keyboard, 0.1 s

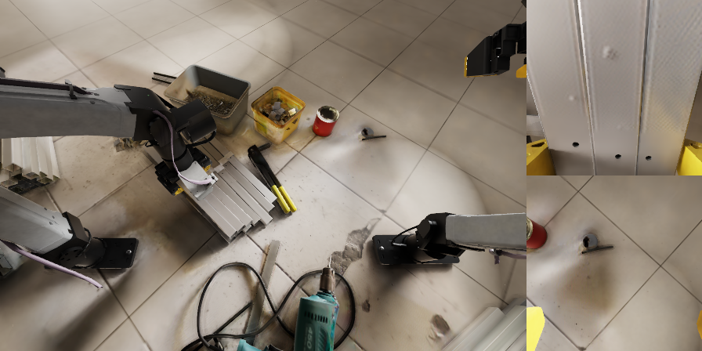R 438 235 351, 1 87 49, 100 -1 -1, 94. L -185 499 256, 0 100 0, -68 0 -73, 68. Camera 552, 2 88 47, 100 -2 0

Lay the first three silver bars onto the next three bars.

L> a1 x41
